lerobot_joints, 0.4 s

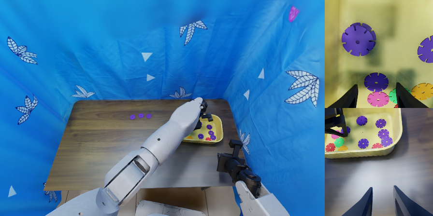R joints 24 -24 17 119 -41 -41 -26, 401 -161 116, 64 16 -75, 9 -99 -14, 27. L joints 23 1 -35 -64 -69 49 79, 569 -18 24, 1 1 -100, -95 -32 -1, 48. Torso joints -182. Base. Head 10 58. Camera 147 69 844, 53 9 -84, 18 -98 0
{"right_j1.pos": 24.4, "right_j2.pos": -24.3, "right_j3.pos": 16.6, "right_j4.pos": 119.0, "right_j5.pos": -40.8, "right_j6.pos": -40.6, "right_j7.pos": -26.4, "right_grip.pos": 30, "left_j1.pos": 23.0, "left_j2.pos": 1.0, "left_j3.pos": -34.8, "left_j4.pos": -63.8, "left_j5.pos": -69.3, "left_j6.pos": 48.7, "left_j7.pos": 79.1, "left_grip.pos": 53, "t1.pos": -181.7, "forward.pos": 0.0, "left.pos": 0.0, "turn_left.pos": 0.0, "pan.pos": 10.2, "tilt.pos": 57.5}

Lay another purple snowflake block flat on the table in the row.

{"right_j1.pos": 24.4, "right_j2.pos": -24.3, "right_j3.pos": 16.6, "right_j4.pos": 119.0, "right_j5.pos": -40.8, "right_j6.pos": -40.6, "right_j7.pos": -26.4, "right_grip.pos": 31, "left_j1.pos": 22.4, "left_j2.pos": -1.0, "left_j3.pos": -31.1, "left_j4.pos": -62.0, "left_j5.pos": -71.4, "left_j6.pos": 46.3, "left_j7.pos": 77.8, "left_grip.pos": 55, "t1.pos": -181.7, "forward.pos": 0.0, "left.pos": 0.0, "turn_left.pos": 0.0, "pan.pos": 10.2, "tilt.pos": 57.5}
